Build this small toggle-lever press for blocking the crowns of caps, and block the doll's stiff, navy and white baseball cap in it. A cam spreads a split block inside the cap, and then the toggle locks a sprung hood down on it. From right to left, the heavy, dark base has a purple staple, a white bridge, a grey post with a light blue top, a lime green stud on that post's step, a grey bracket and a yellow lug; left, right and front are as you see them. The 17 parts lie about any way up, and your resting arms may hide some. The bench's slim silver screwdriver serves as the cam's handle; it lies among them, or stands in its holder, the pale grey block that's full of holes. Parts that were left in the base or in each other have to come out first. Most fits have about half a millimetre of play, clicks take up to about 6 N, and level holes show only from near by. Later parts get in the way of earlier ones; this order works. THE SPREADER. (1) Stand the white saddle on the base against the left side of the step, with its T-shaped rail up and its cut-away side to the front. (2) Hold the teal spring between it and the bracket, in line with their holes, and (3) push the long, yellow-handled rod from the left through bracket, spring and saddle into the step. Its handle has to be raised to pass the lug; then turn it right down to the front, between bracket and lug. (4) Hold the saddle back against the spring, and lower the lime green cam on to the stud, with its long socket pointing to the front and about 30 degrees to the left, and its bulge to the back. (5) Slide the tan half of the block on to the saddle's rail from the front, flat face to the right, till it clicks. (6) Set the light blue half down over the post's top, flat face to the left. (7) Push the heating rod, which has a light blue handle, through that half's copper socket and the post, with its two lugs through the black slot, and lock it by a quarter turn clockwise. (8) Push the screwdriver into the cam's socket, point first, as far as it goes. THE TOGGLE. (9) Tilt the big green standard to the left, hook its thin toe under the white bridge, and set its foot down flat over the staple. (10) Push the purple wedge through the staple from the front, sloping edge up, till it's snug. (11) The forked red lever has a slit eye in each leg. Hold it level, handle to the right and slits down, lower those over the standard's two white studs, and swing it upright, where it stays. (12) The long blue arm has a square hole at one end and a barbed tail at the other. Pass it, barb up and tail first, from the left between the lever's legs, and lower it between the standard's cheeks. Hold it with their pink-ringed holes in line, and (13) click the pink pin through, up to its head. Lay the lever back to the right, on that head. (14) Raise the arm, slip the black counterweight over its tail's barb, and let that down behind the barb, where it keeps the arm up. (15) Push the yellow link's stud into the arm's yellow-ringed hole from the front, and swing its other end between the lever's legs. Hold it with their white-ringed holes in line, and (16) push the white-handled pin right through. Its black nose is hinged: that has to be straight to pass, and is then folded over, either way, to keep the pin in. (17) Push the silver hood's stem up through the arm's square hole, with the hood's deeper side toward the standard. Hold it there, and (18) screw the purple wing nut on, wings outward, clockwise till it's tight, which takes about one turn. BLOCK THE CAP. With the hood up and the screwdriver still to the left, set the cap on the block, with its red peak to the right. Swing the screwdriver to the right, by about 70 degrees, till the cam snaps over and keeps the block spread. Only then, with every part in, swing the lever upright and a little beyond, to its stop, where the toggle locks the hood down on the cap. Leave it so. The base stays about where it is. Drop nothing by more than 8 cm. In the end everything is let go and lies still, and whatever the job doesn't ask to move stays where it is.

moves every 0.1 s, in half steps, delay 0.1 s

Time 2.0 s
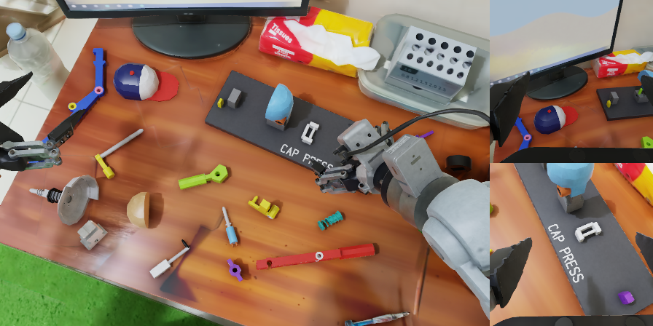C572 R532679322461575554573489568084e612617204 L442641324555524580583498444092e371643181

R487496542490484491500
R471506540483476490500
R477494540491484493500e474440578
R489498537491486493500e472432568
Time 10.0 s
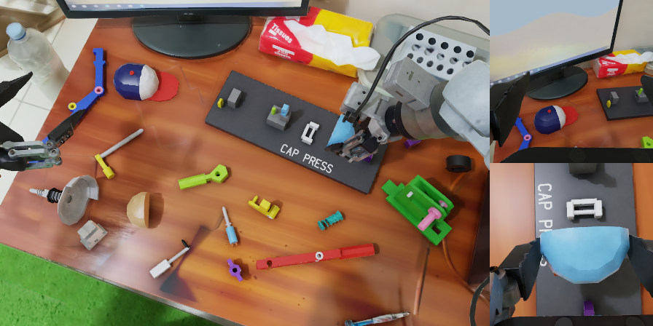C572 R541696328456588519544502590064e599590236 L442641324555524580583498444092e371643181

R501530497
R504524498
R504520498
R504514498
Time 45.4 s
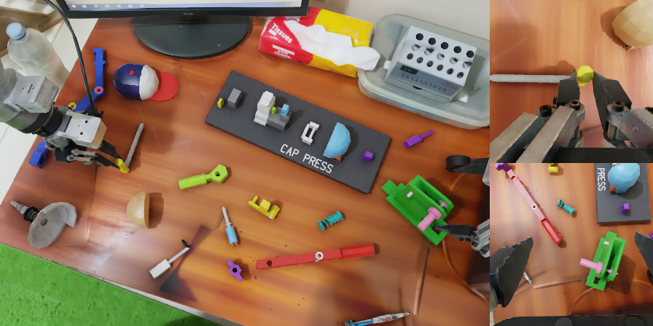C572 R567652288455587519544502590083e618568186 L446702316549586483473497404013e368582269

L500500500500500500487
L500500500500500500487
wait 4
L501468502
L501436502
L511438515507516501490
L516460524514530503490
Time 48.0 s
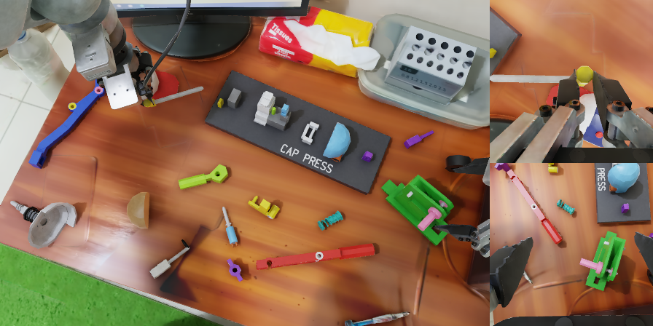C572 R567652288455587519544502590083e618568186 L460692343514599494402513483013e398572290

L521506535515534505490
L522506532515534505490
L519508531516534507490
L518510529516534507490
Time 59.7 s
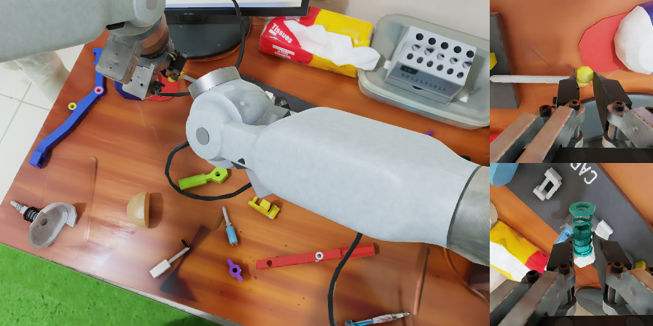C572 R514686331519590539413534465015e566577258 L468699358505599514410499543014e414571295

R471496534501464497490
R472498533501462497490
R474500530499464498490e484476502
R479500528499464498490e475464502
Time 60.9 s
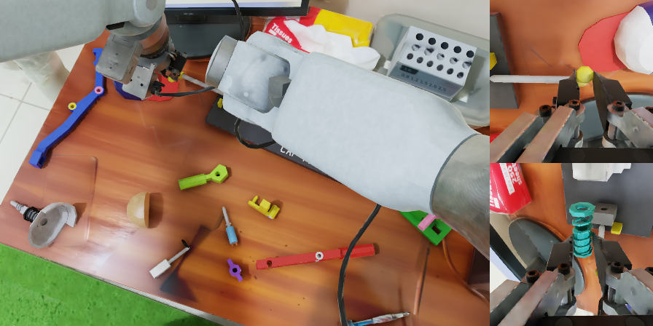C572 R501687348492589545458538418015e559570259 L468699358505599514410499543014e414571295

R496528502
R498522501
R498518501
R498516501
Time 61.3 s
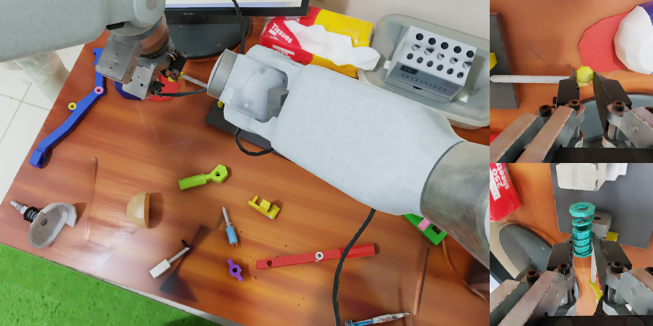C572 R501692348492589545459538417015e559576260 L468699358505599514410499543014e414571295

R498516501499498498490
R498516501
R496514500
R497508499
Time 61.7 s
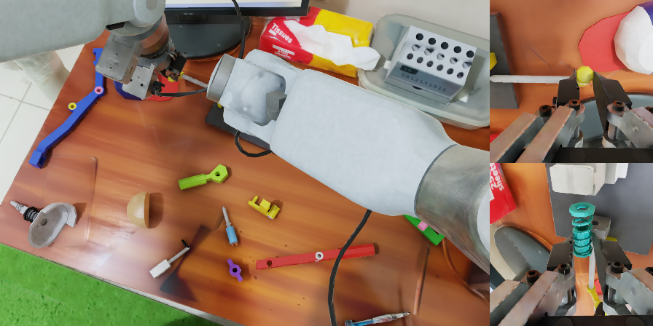C572 R501696348492589545460538417015e560579261 L468699358505599514410499543014e414571295

hold
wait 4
R506504498
R511508495
R517510493
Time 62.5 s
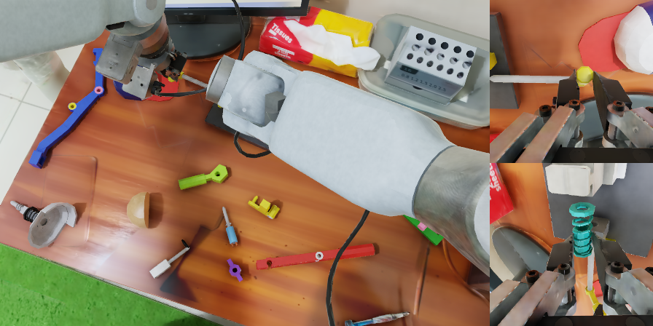C572 R501696348492589545460538417015e560580261 L468699358505599514410499543014e414571295

R518512491498502501490
R510516494
R506518498
R504522498
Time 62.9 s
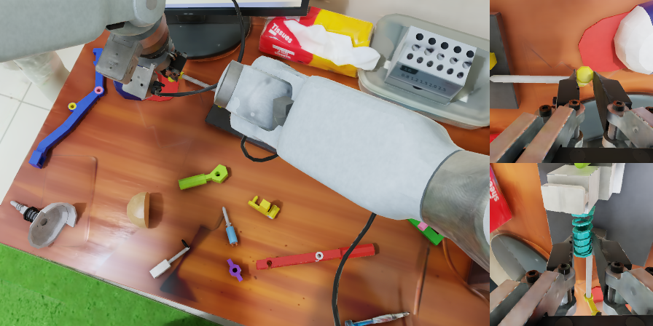C572 R503698347492589544459538417015e561581260 L468699358505599514410499543014e414571295

R503520501
R502516499
R503514501
R501514502
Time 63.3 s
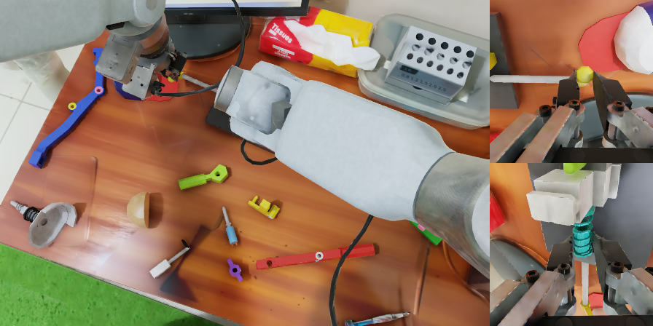C572 R503702347492589544459537417015e560583261 L468699358505599514410499543014e414571295

R500514500
R500514500
R501514502
R501508502
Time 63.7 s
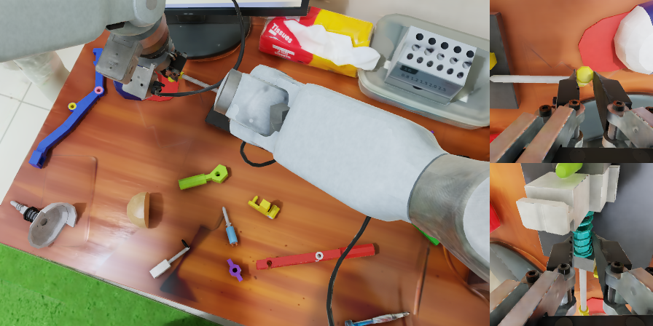C572 R503704347492589544459537417015e560585261 L468699358505599514410499543014e414571295

R500504500
R500500500e506508498
hold
hold
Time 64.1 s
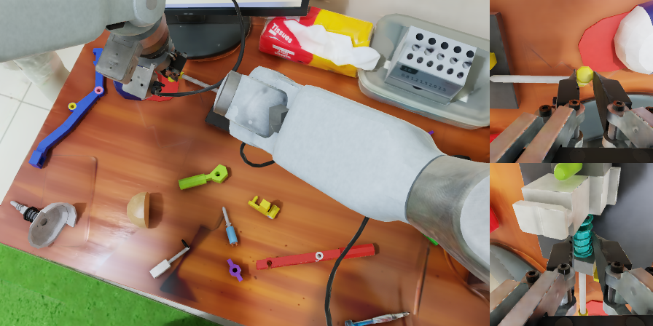C572 R503705347492589544459538417015e560586261 L468699358505599514410499543014e414571295

L508500494
L518500491
L520498490
L518498491e530478500
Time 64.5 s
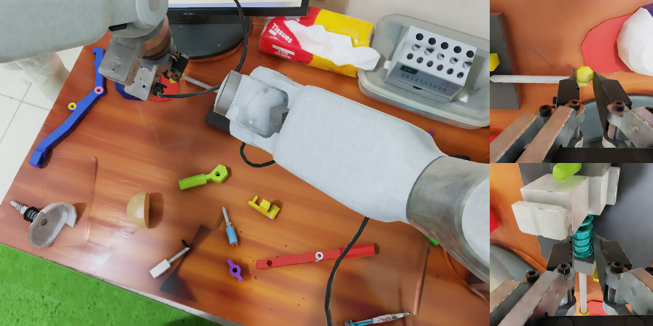C572 R503705347492589544459538417015e560586261 L470699357505599514409499542014e415570295

L513498495e535474501
L511498495
L516500491
L521500489
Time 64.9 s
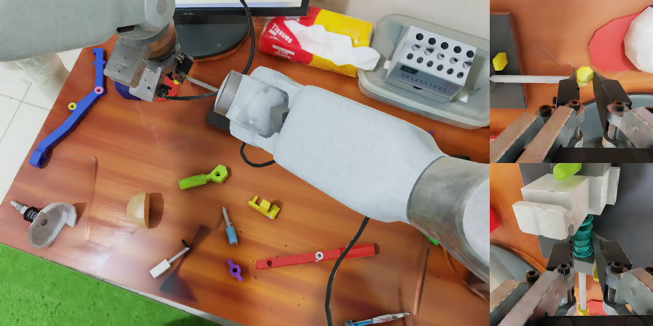C572 R503705347492589544459538417015e560586261 L471699357505599515409498542014e419567295

L525502488e530484500
L529502486e537482500
L534502484
L539502480496502495490
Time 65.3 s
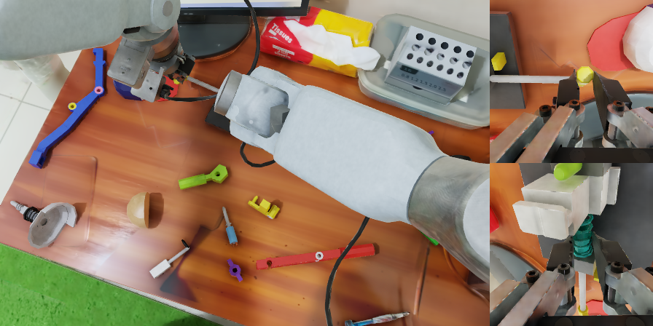C572 R503704347492589544459538417015e560586261 L471698357503599516409496542014e423565295

L539502480495502493490
L537502480495504493490
L537502480495504493490e520492501
L537502480497502493490e520492501
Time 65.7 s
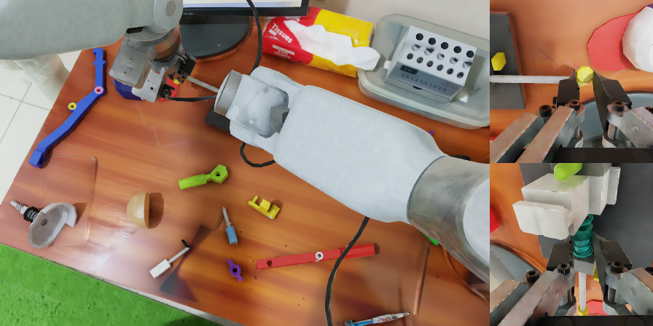C572 R503704347492589544459538417015e560586261 L471698357502599515409495542013e424564295

L537502480497502493490
L537502480496502491490
L537502480494504492490
L537502480495504493490
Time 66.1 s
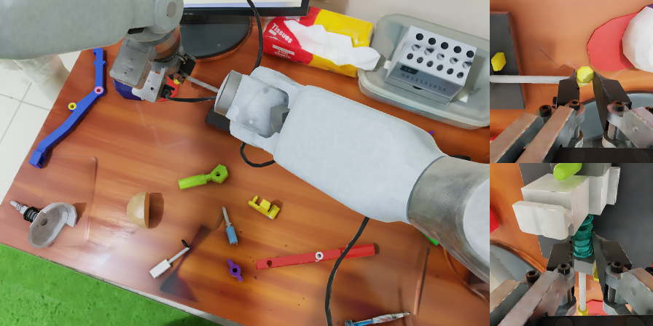C572 R503705347492589544459538417015e560586261 L471698357502599516409495542013e425563295

L537502480497502493490
L508502494
hold
hold
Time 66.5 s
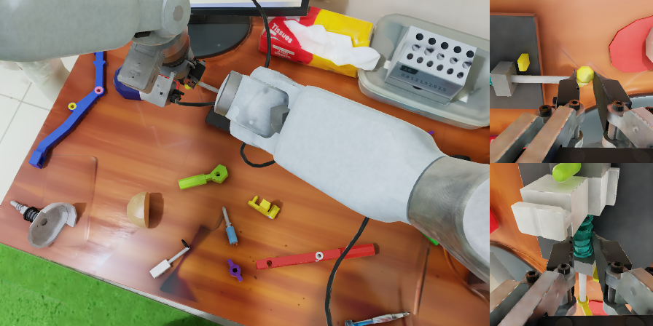C572 R503705347492589544459537417015e560586261 L476699354506599514410499543014e426564295

hold
L511500495
L521500489
L520500490
L519500492
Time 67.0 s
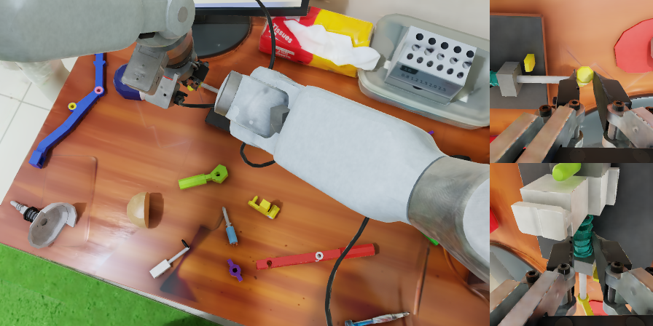C572 R503705347492589544459537417015e560586261 L479699353506599514410499543013e428563295

L515500494e527488498
L520500492e532488498
L513500495
L511500495
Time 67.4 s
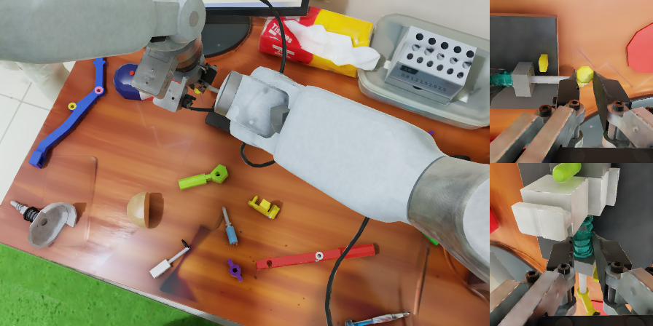C572 R503705347492589544459537417015e560586261 L481699352505599514410499543014e431562295

L513500495
L517500493
L519500492
L513500495
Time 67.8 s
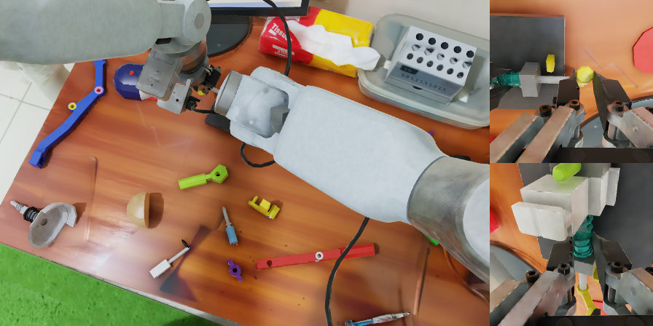C572 R503705347492589544459537417015e560586261 L483699351505599514410499543013e432562295

L508500499
hold
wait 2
R500500500500500500514
R500500500500500500513
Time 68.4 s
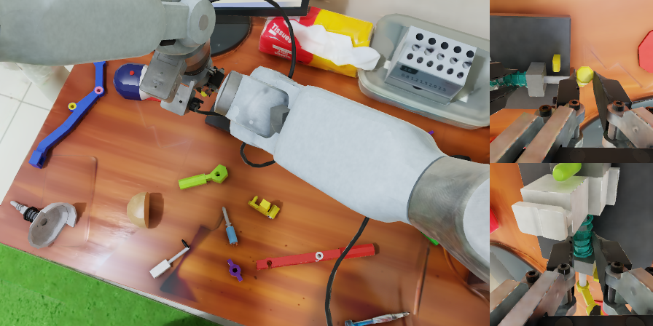C572 R503705347492589544459537417016e560586261 L484699351505599514410499543013e433562295

R500500500500500500511
hold
R500490496
R502480488
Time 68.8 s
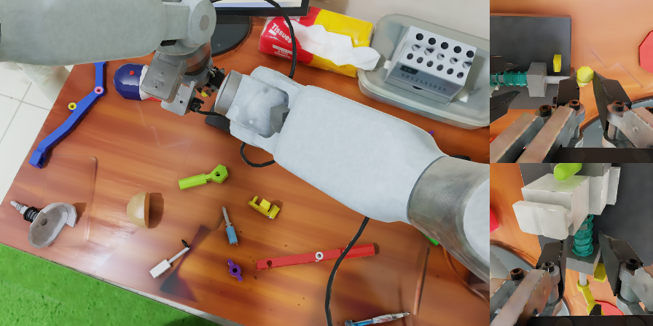C572 R502704347492589544459537417026e561585261 L484699351505599514410499543013e433562295

R505458481
R508444473
R504460483
R501486493
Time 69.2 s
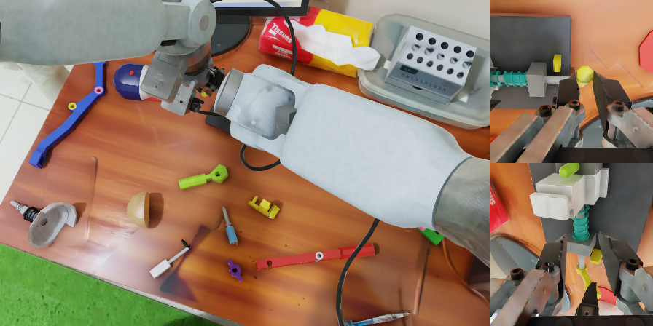C572 R503695343492589544459538417026e564580259 L484699351505599514410499543013e433562295

R502502495
R504502498
R504502500
R504500500
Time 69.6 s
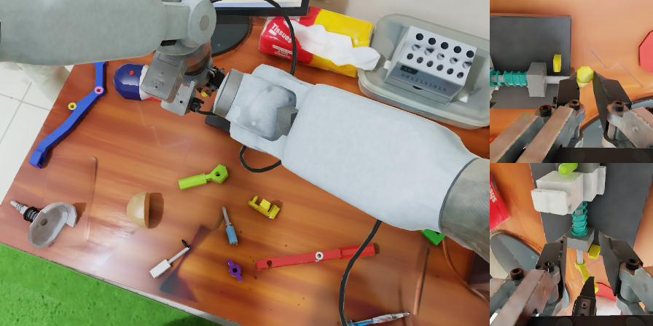C572 R503695343492589544459537417026e565579259 L484699351505599514410499543013e433562295

R504500500
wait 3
R511476489 L506500498
R521450478 L508500494
R524432475 L512500493
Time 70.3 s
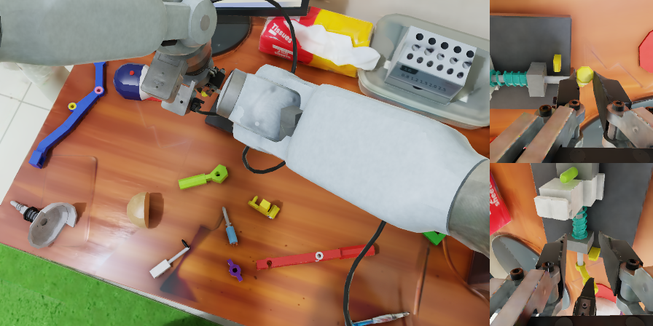C572 R505693341492590544459537417026e567577258 L484699350505599514410499543013e433562295

R512456482e510448483 L512500493
R519468473e511446480 L510500494
R534466462 L508500494
R545458458 L512500493
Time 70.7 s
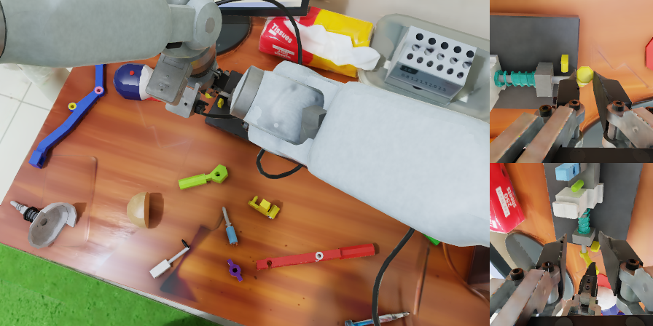C572 R509684337492589544459537417026e571567253 L486699350505599514410499543013e434561295

R527474472 L508500494
R529482466e511454474 L503500497
R538480456e513444464
R554472452
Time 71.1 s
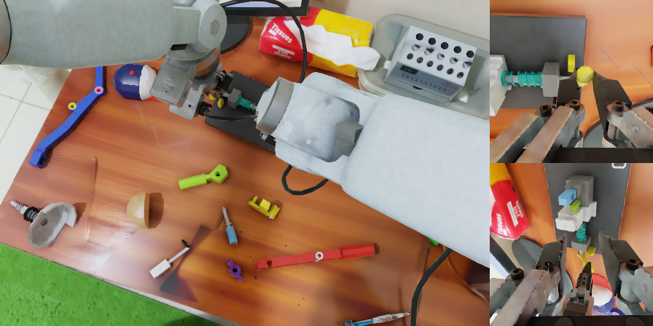C572 R518677329492589544459537417026e578559246 L488699349506599514410499543013e435561295

R531484466
R531492464
R540492455e515458462
R551490451e514452455
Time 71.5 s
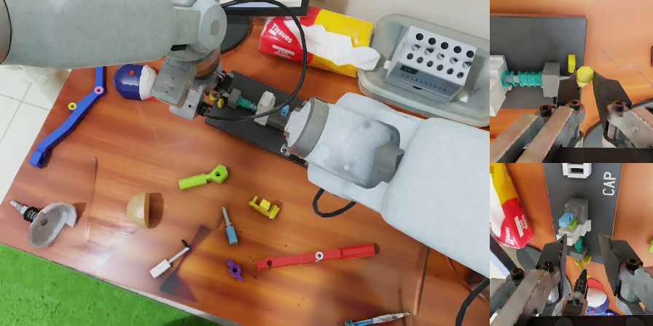C572 R524675322492589544459537417026e582553240 L488699349506599514410499543013e435561295

R535492464
R526508474
R519518477
R519520477e498490494
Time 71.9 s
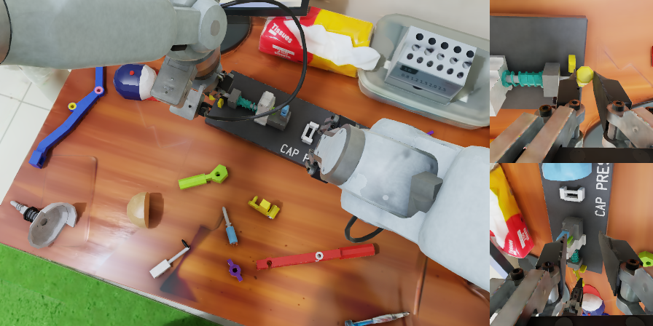C572 R531674316492589545459538417026e584547234 L488699349506599514410499543013e435561295

R514518481e490486497
R514512486
R511510489
R509510490
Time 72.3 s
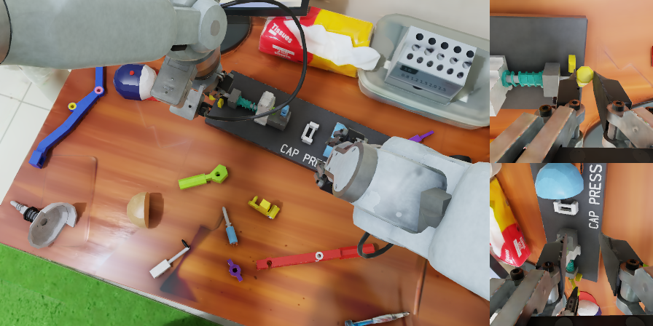C572 R534678312492589544459537417026e585546233 L488699349506599514410499543013e435561295

R509510490
R508512488
R506510489e496494500
R503506492e494494500
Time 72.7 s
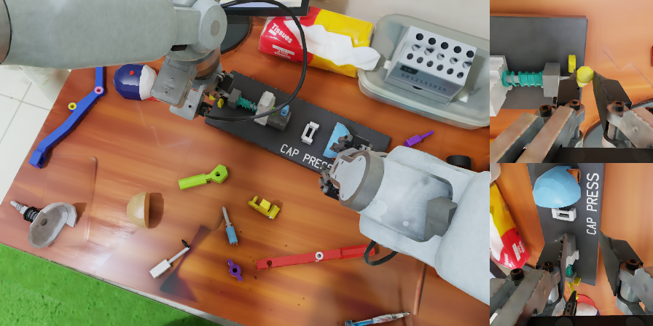C572 R536679311492589544459537417026e585547233 L488699349506599514410499543013e435561295

hold
hold
hold
L507500497
L513500495
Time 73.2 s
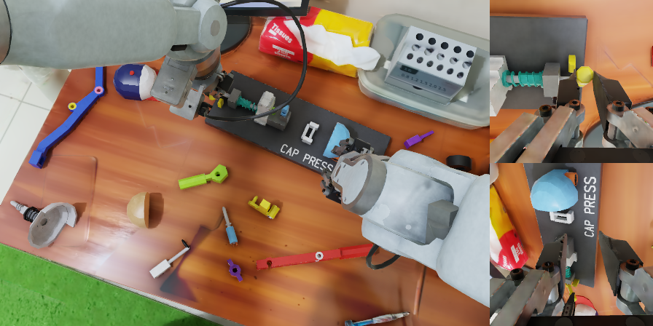C572 R536680310492589544459537417026e585546233 L488699349506599514410499543013e435561295

L513500495
L517500493
L522500491
L524500490
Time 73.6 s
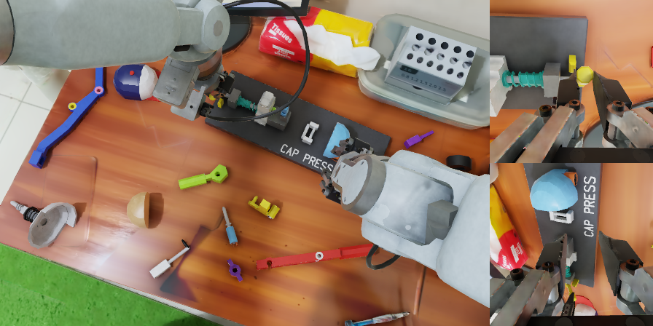C572 R536680310492589544459537417026e585546233 L488698348504599514409498542013e436561295

L526500489
L531500485
L533500484497502499490e502512504
L531500485e500512504
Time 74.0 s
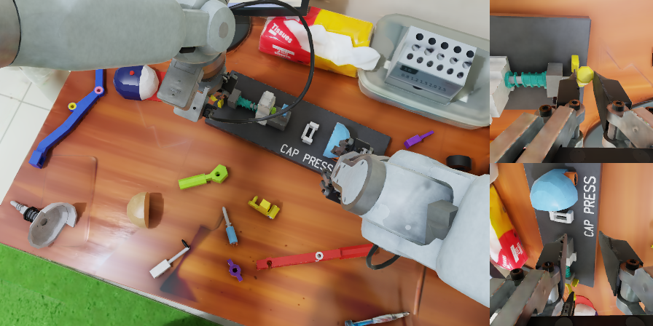C572 R536680310492589544459537417026e585546233 L489698348503599515409497542014e437561295

L522500491
L519500492
L519500492
L519500492
L519500492
L519500492
L519500492
L519500492
L519500492
L519500492
L519500492
L519500492
L511500495498498496490
L506500498
L502502499499496498490
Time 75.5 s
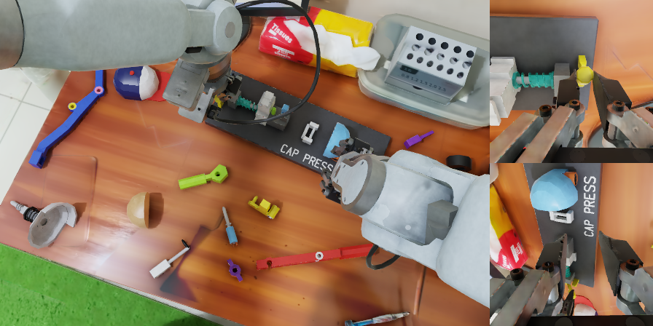C572 R536680310492589544459537417026e585546233 L490698347503599514409497542013e436563295

L502502499498498496490
L502502499498500494490
L501502502498504494490
L501502502498506496490
